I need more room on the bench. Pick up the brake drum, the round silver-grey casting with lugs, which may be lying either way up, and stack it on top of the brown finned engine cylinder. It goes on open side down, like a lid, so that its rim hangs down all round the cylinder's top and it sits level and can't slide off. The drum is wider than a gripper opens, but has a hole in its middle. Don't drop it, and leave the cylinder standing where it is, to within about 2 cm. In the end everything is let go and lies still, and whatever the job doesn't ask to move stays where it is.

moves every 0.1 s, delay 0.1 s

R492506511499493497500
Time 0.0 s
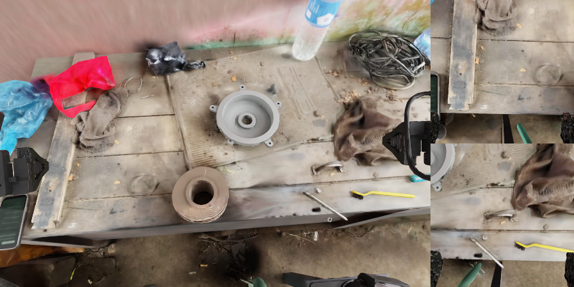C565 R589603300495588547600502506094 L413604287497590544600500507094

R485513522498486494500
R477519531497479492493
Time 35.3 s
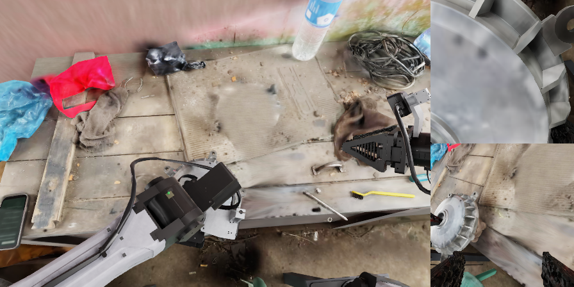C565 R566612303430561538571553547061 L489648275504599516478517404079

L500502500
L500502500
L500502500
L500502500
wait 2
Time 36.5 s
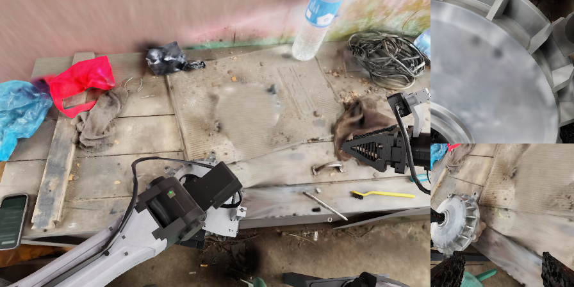C565 R566612303430561538571553547061 L489648276504598519479519404093

L497501494496500501500
L497502493496500501500
L499489494499501497500
L499477496502501494500
L500466497505500490500
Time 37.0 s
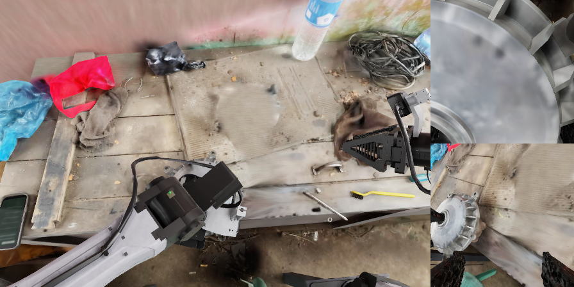C565 R566612303430561538571553547061 L489647276505598520479520404093

L500461496506501488500
L497460493506501488500
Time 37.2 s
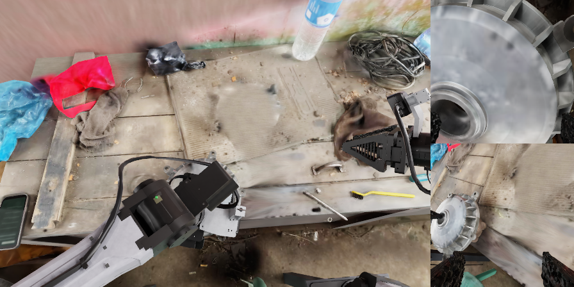C565 R566612303430561538571553547061 L490639277513596526481528406093

L494461490506501489500
L486460484507502488500
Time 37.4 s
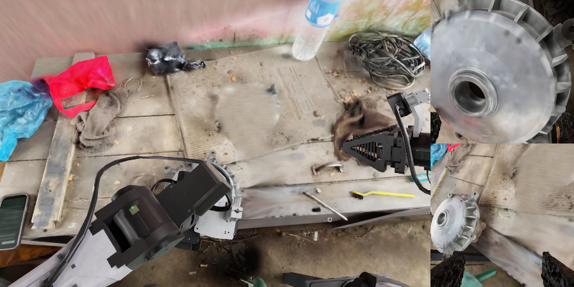C565 R566612303430561538571553547061 L489635276517594530482533407093

L479458478508502486500
L482474481504502491500
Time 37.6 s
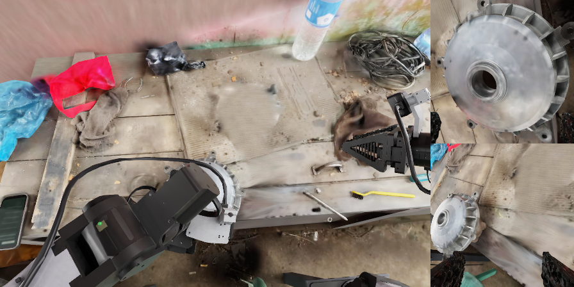C565 R566612303430561538571553547061 L488626275525590536485540410093

L488496485499502498500
L496516491494502504500
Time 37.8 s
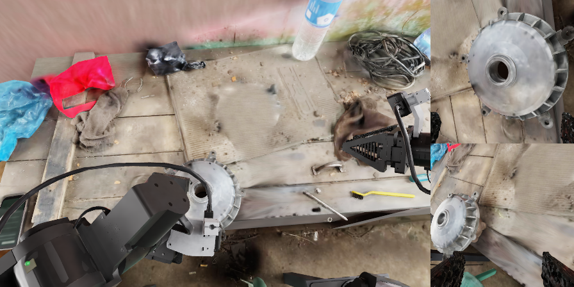C565 R566612303430561538571553547061 L485617273533584543490548413093

L498522493493502506500
L498521494493502505500
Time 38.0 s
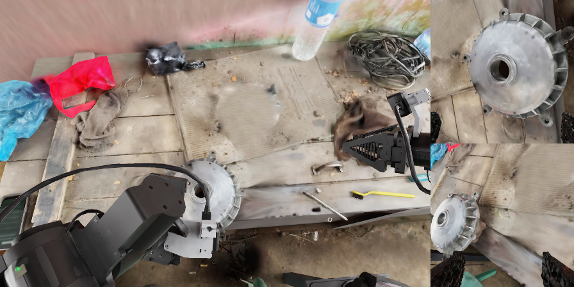C565 R566612303430561538571553547061 L484617273533584543490548413093

L498520493494502505500
L498517494495502504500
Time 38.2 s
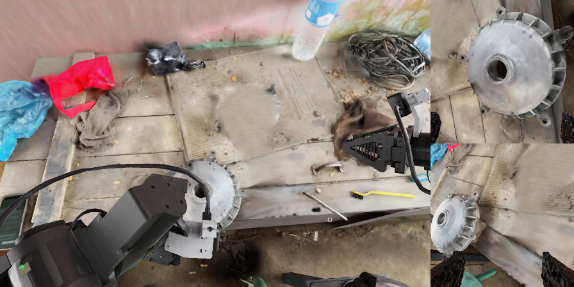C565 R566612303430561538571553547061 L484619272532586540488546412093

L499511496497501503500
L499504498
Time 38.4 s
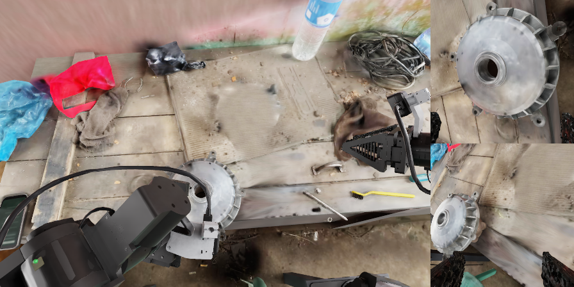C565 R566612303430561538571553547061 L484621271530587538487544411093

hold
hold
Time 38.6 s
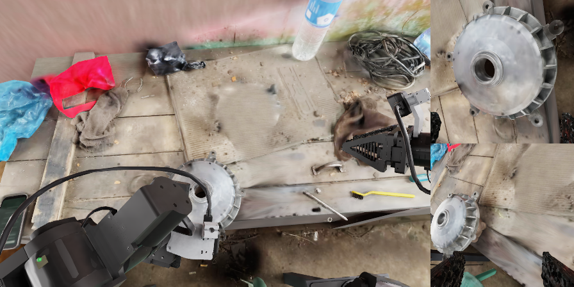C565 R566612303430561538571553547061 L484622271530588538487543411093

hold
hold
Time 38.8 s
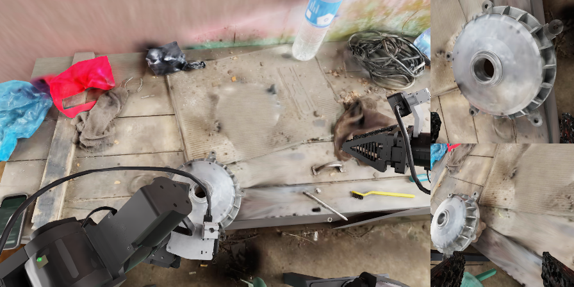C565 R566612303430561538571553547061 L484622271530588538487543411093

hold
hold
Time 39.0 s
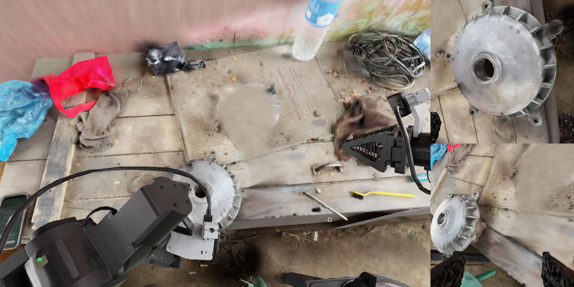C565 R566612303430561538571553547061 L484622271530588538487543411093

hold
hold
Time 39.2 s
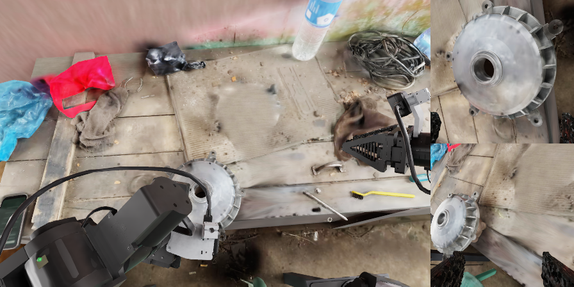C565 R566612303430561538571553547061 L484622271530588538487543411093

hold
hold
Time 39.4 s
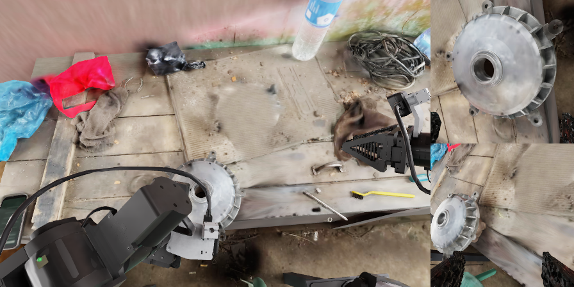C565 R566612303430561538571553547061 L484622271530588538487543411093

hold
hold
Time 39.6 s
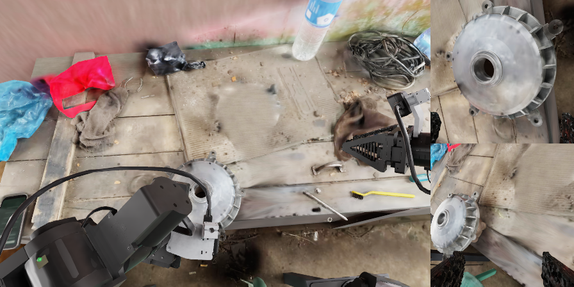C565 R566612303430561538571553547061 L484622271530588538487543411093

hold
hold
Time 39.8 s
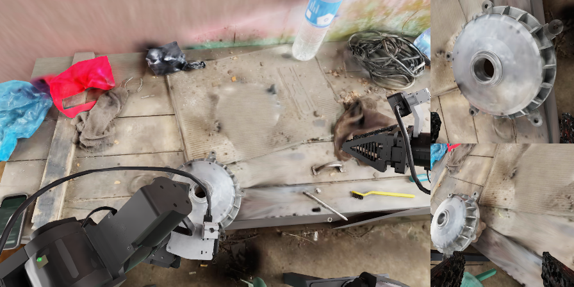C565 R566612303430561538571553547061 L484622271530588538487543411093

done
